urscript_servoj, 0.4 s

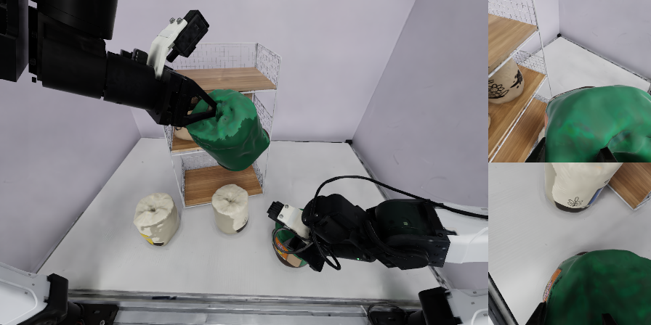R joints 72 73 50 -33 17 5, 151 -111 146, 45 41 -79, 83 -52 20, 38. L joints -58 85 114 -58 -1 -6, 222 71 446, 51 -72 -48, -80 -60 6, 37. Camera -87 6 590, 76 0 -66, 2 -100 2
servoj([1.2511, 1.2673, 0.8720, -0.5774, 0.3034, 0.0810]) # right
rq_move(152) # right
servoj([-1.0037, 1.4800, 1.9840, -1.0036, -0.0202, -0.1003]) # left
rq_move(154) # left

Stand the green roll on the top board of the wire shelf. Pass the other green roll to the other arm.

servoj([1.3594, 1.3508, 0.8804, -0.5253, 0.3226, 0.1003]) # right
rq_move(160) # right
servoj([-0.9822, 1.4370, 2.0502, -0.8858, -0.1662, -0.2354]) # left
rq_move(161) # left
